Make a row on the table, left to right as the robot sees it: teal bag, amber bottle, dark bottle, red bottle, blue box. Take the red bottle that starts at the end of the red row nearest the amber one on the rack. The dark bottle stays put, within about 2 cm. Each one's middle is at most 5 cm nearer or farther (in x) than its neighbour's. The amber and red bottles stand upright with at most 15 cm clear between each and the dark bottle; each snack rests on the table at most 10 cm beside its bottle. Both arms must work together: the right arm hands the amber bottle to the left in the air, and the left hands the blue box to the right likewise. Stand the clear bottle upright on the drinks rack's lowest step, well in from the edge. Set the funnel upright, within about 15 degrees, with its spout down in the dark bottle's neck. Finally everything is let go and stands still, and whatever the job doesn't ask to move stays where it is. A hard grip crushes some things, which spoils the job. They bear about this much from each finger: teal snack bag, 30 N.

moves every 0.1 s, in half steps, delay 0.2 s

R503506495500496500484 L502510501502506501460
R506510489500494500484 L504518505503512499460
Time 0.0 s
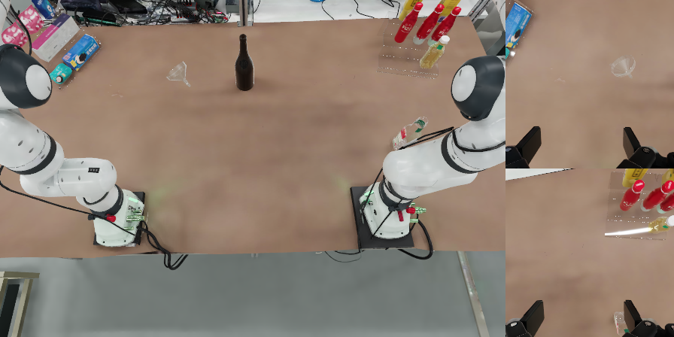C568 R635659465499600508600501492091e631618343 L372661465503600502600497509091e368621348

R508516484503490499486 L506530506504520500460
R511518479503488499500 L510538507506524501462
R515524467504482500500 L513554509509534500472
R520530458506478501500 L517564507513542500481
R524540447509472500500 L520576504514550499491
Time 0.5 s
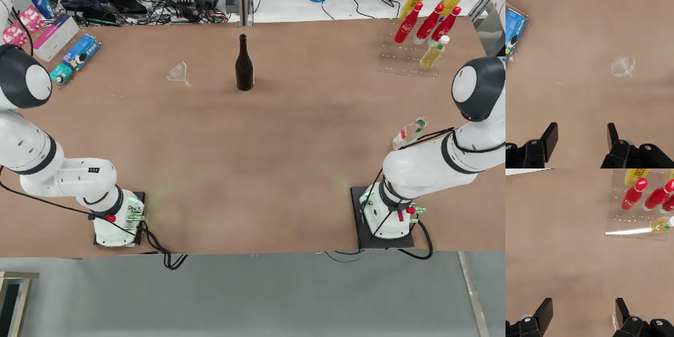C568 R636662463499600507600501496074e631618341 L373666468503600503600497498049e368620348

R525548436511468501500 L523580499515554497500
R525554427510464503500 L525582495516556495500
R526558421510462503500 L527584496517558493500
R524562420512460504500 L525584495517558493500
R523562422513458505500 L525584495515556492500
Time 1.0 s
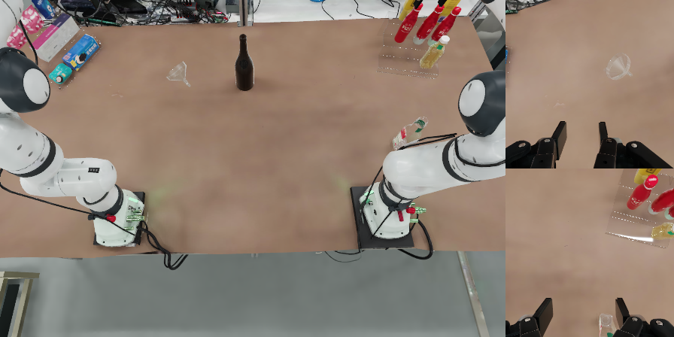C568 R642670455499600509599500515074e632618330 L376681472506599509594498466040e368620345

R521564423512458507500 L522582496515556492500
R519562422512458507500 L522580498516556491500
R517562425512458507500 L522580501515556490500
R514560426512458507500 L524580501515556490500
R513560428514458507500 L524580506513558489500
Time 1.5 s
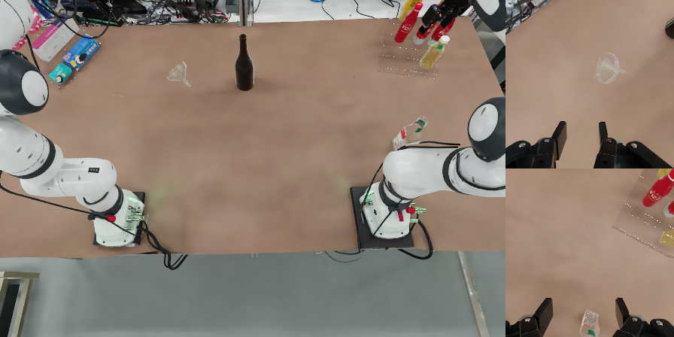C568 R648682442494599512592501539074e633619316 L379698473514598513576498435040e368620344

R512560430514458507500 L527584510514558487500
R514560431514458507500 L525586513512556486500
R514558431512458507500 L526586516512556486500
R516558431512458507500 L525586518509556487500
R519556433513458505500 L524584519509556487500
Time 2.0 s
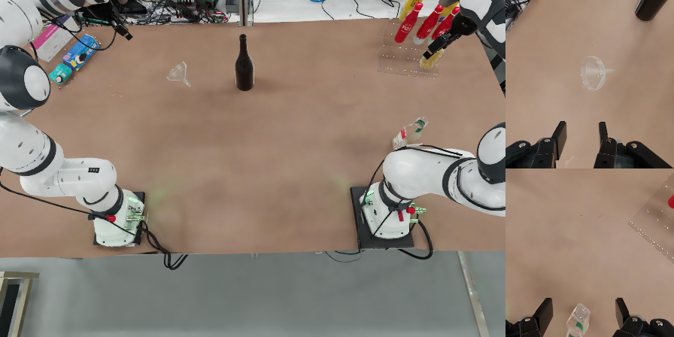C568 R653693429487598513580503560074e636623303 L383713474527596512549497413040e367621349

R521558434513458505500 L523584521509556487500
R521558434513458505500 L523582526508556484500
R520558436513458505500 L521580529507556483500
R521556439513458505500 L520580531505556482500
R521556439512458504500 L522580527502556483500
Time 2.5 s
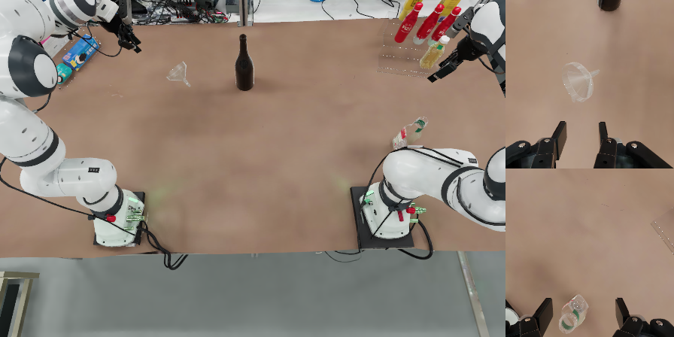C568 R659706416478597512561504579074e639628293 L387731476538593503512499401040e366626362

R520556441512458504500 L524578526500558482500
R521556439512458504500 L527576526499558481500
R519556438511458506500 L527576526497558480500
R519554438510460507500 L526576527495558479500
R519550438508462506500 L523576526494556481500
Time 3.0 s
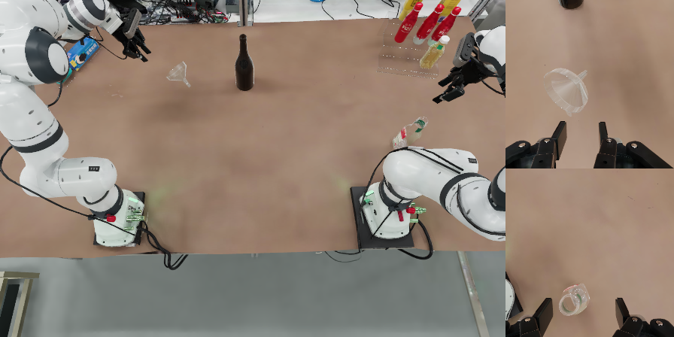C568 R664716405473596510542502591074e642632287 L390746478543590490480499402040e364635375

R511532454507470504500 L515556524496542486500
R509524462505476503500 L509550521496538491500
R506518467504478502500 L509540518496536491500
R508518468504480502500 L506534514495534493500
R507514474504484502500 L504526514497526494500
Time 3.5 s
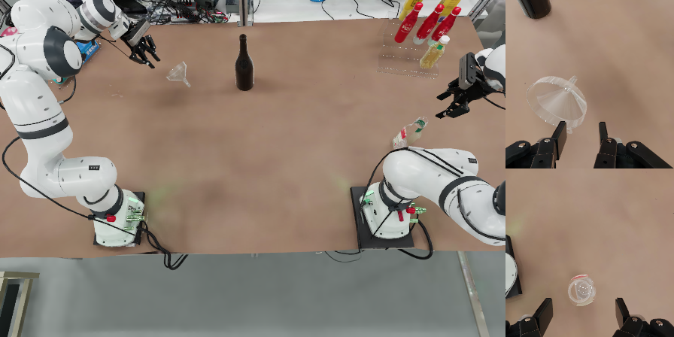C568 R667724398469595508526501597074e644635284 L394758480546585476455500411040e362647388

R506510476504486502500 L501524512497524494500
R505508478502488501500 L500520509496522495500
R504506480502490501500 L498516508496520495500
R503504481502492501500 L499512506497516496500
R503504481502490501500 L499512506497514496500
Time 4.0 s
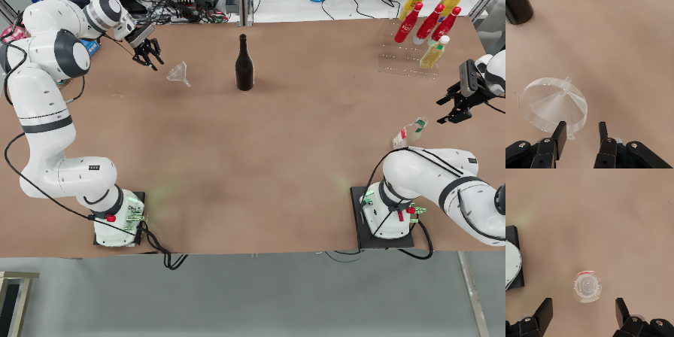C568 R668726395468594506519501598074e645635283 L395764482545584469443500418040e362655394

R504506480502490501500 L498512504496516498500
R504508480502490501500 L498514504496516498500
R503506481504492502500 L498510504496514498500
R501504485502492501500 L499506502496512498500
R502500488502494501500 L497502501498508499500
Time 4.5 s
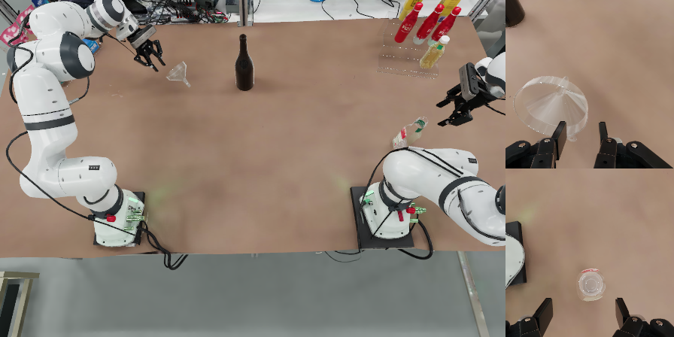C568 R669728393467594505516501599074e645635283 L395767483545583466438500421040e362660397

R501498489 L496498500498506499500
R501498489 L496496498498506499500
R501498489 L496494498497506501500
R500496491 L496496498
R500496496
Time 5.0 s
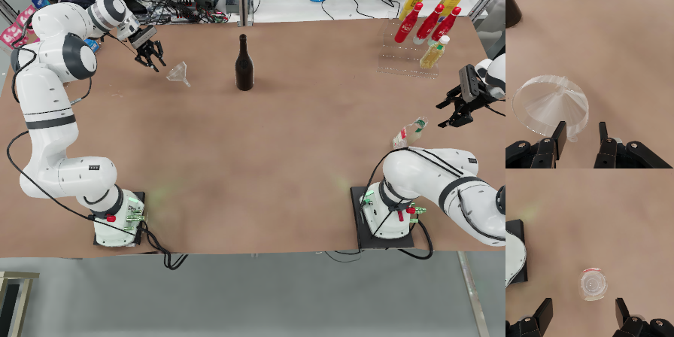C568 R669728392467594504514501599074e645636282 L395767483544582464436500423040e362662398

hold
hold
hold
hold
hold
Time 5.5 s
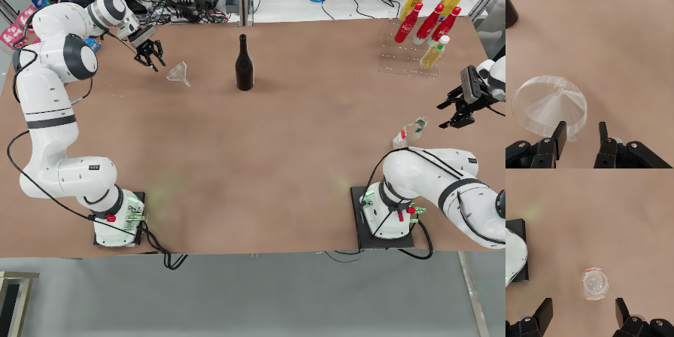C568 R669728391466594505513500599074e646637281 L395767483543582463435500424040e362663398

hold
R500506504 L501500498
R497510510 L502502496
R492520519 L505506496
R490528528 L506510492500502500500
R489530533 L511518488
R492528532 L513524484500504500500
R498520526 L517530482502506501500
R500512521 L517534480502506501500
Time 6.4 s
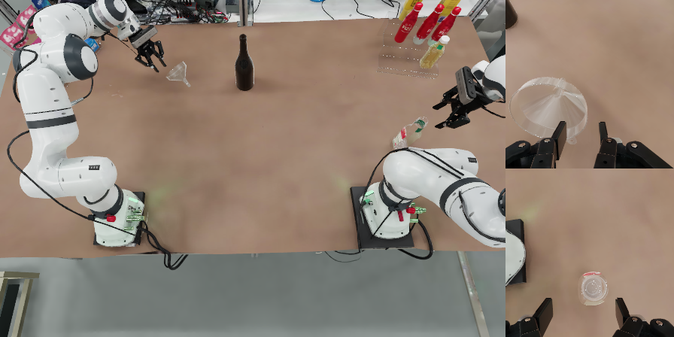C568 R667731393466594504511500599074e647636282 L396768482543581462435499424040e362664399

R500514518 L517536482
R498518517 L516536486
R491534518 L515534490505500503500
R486550518 L514532491507500504500
R484556517 L514530491507500504500
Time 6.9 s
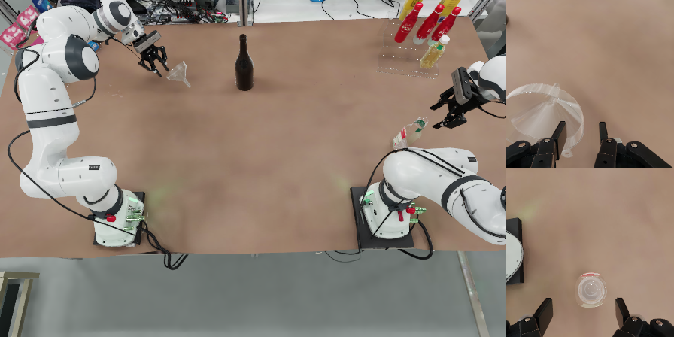C568 R666733394466594504511500599074e648635284 L399773479543580459433499426040e362665399

R485558515 L512528490505500503500
R488554514 L511526492505500503500
R491550513 L508524493505500503500
R493542512 L507522495508500502500
R496536512 L506520497508500502500
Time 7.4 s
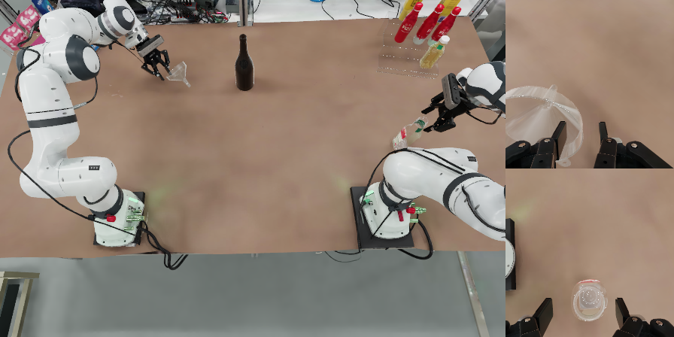C568 R662742395465594504512500599074e649633287 L401776477543580459432498426040e363665399

R501524512 L505516498505500503500
R505516512 L505512498
R507510513 L504510500505498503500
R507508513 L504510500505498503500
R508508511 L503510499505498503500
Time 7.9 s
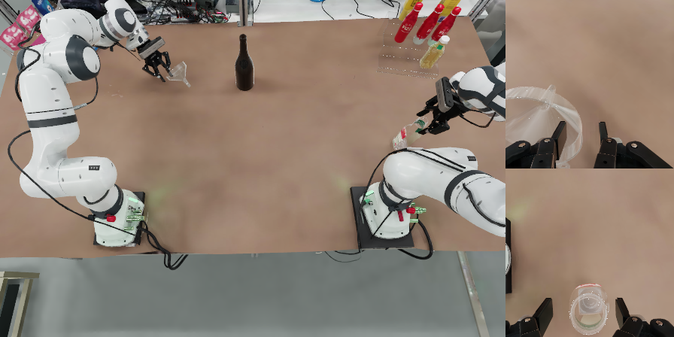C568 R661746395465594504512501599074e650632289 L401777476543581459432499427040e363665399

R508508511 L503510499505498503500
R505508507501502498460 L503506499505500503460
R503506506501502498460 L502502496504500502460
R501504503500502500460 L499496497502500501462
R500500500500500500460 L495492497502500501472
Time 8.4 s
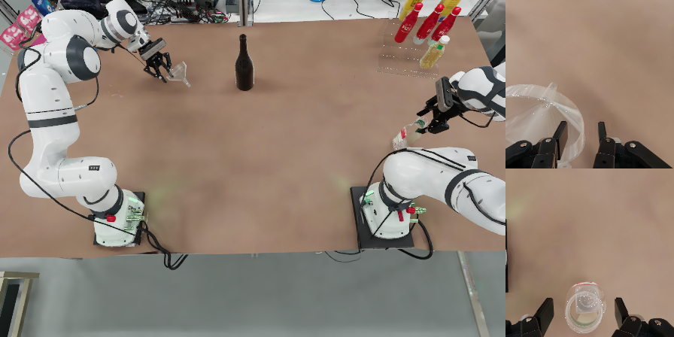C568 R662747396466594505513500599062e650632290 L402780477542582461432500426028e363664399

R500498500500500500460 L495492497500500500482
R499498502500500500460 L498494499500500500492
R500498500500500500460 L498504495
R500498500500500500460 L502506496
L503502499
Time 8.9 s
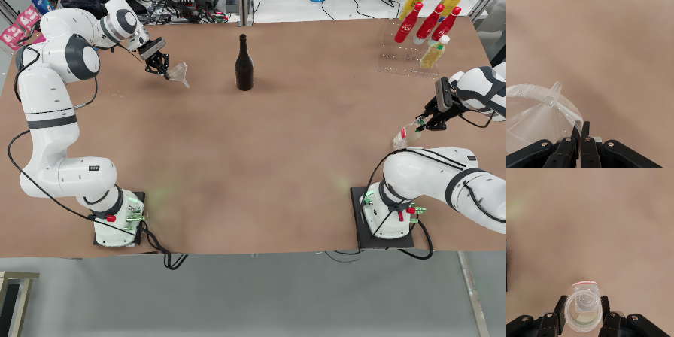C568 R662747396467594504513500599042e650631290 L401778476541583462432500426004e364663398

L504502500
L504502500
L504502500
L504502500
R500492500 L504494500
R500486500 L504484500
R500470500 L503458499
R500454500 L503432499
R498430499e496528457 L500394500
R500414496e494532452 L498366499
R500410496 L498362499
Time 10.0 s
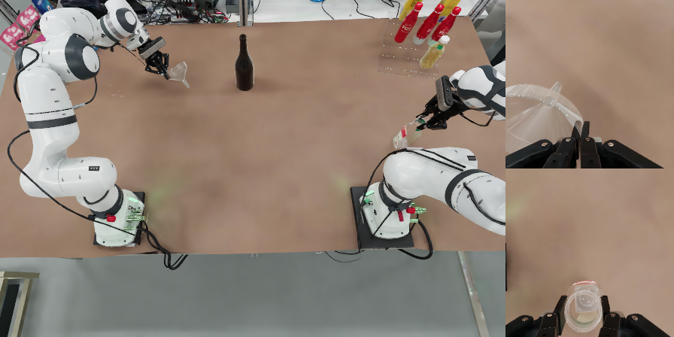C568 R662743397467594505512499599042e650633288 L402772477541582462431501427003e364659396

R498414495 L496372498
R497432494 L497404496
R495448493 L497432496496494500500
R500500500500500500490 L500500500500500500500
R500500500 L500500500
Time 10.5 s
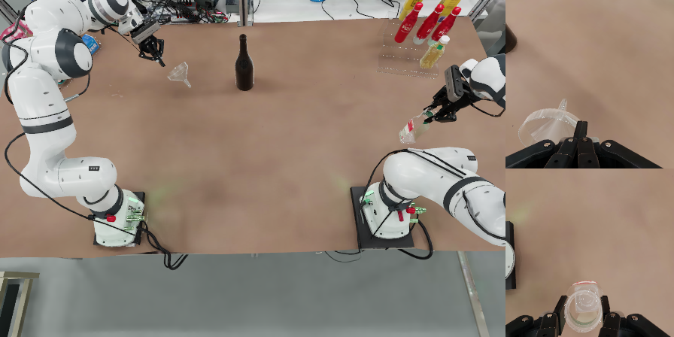C568 R663732397468595506512498599042e649636283 L402754477541583462431501428000e365653392

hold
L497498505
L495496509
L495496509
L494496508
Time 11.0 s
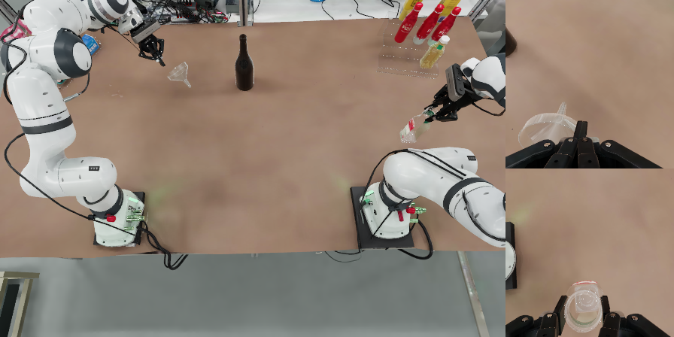C568 R663732397468595505512498599042e649637283 L403754476541583461431501428000e364652392

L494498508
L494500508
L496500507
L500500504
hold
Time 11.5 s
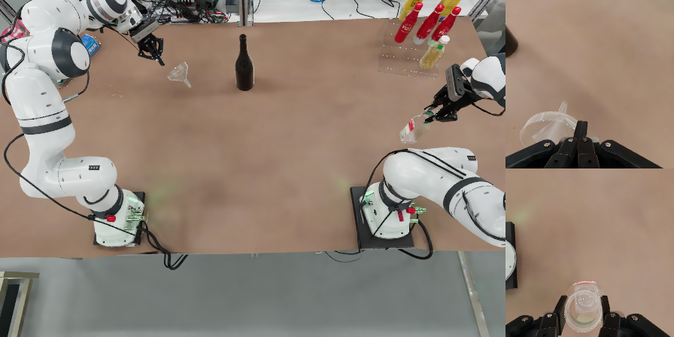C568 R663732397468595505512499599042e649636283 L402754476541583462431501428000e364652392

hold
hold
hold
hold
hold
hold
